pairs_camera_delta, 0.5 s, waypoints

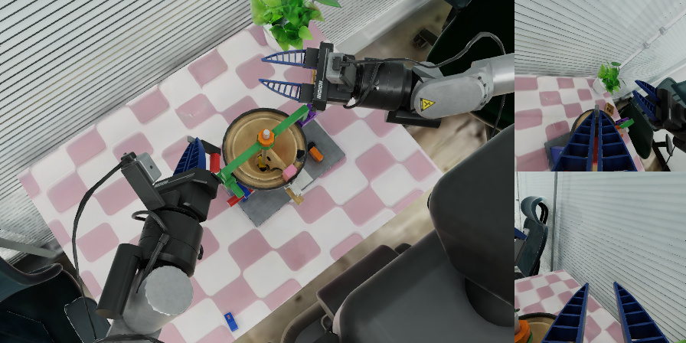R 19 -180 877, -99 -13 3, 13 -99 2, 33. L -102 -41 822, 14 -80 58, 78 -28 -56, 5. Camera 1120, 0 -25 -97

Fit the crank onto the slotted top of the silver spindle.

R: rotation rx=+0.0 ry=-0.1 rz=+0.0 grip=+1 | L: position x=+55 y=-120 z=+23 rotation rx=+20.6 ry=-4.2 rz=+9.2 grip=-5
